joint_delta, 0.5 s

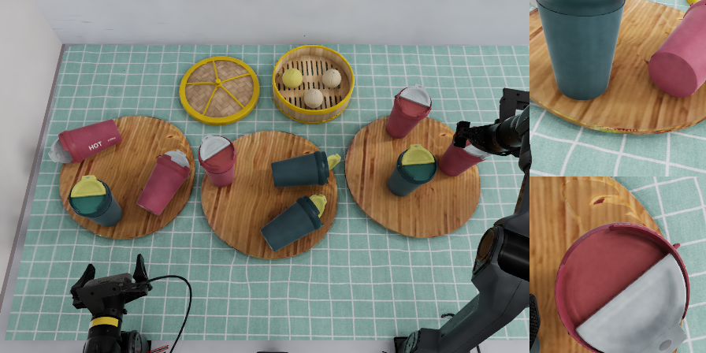R joints -25 112 -99 9 63 -16, 440 -461 163, 36 -6 -93, -19 -98 -1, 99. L joints 7 -2 2 2 28 -7, 164 332 104, 90 15 -40, 20 -98 7, 100. Camera 6 1 969, 39 2 -92, 2 -100 -1

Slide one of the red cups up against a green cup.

R508526519497454501501
